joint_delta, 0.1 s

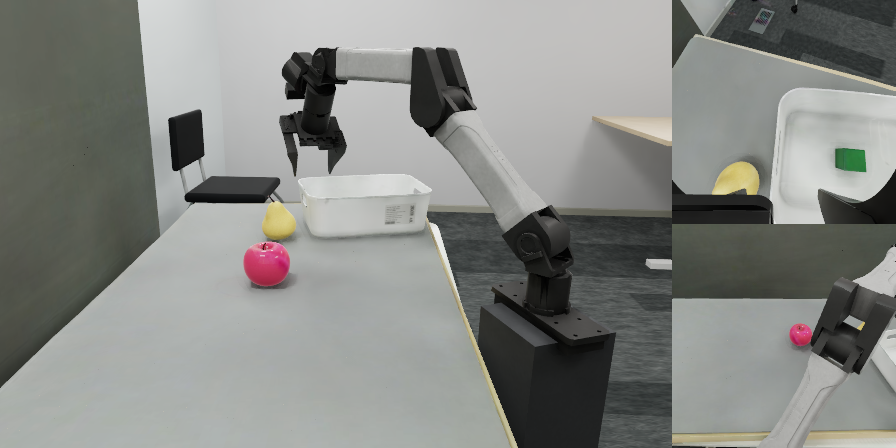R joints -62 136 137 -57 17 24, 505 228 146, 61 -2 -80, -2 -100 1, 74. Camera -662 550 393, 91 -29 -29, -31 -95 0

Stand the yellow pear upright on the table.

R575453430557580553499
